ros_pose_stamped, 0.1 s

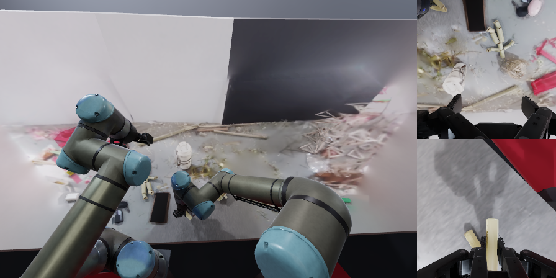R 240 158 52, 0 0 -100, -74 67 0, 17. L 370 352 417, 46 1 -89, 1 100 2, 88. Camera -123 58 962, 70 1 -71, 4 -100 3
right_pose: {position: {x: 0.2405, y: 0.1582, z: 0.0522}, orientation: {x: 0.406, y: -0.914, z: 0.000, w: 0.003}}
right_gripper: {position: 0.0171}
left_pose: {position: {x: 0.3699, y: 0.3523, z: 0.4168}, orientation: {x: 0.007, y: 0.972, z: 0.008, w: 0.235}}
left_gripper: {position: 0.0876}

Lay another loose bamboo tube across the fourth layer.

right_pose: {position: {x: 0.2858, y: 0.1047, z: 0.0887}, orientation: {x: 0.399, y: -0.917, z: 0.004, w: 0.009}}
right_gripper: {position: 0.0000}
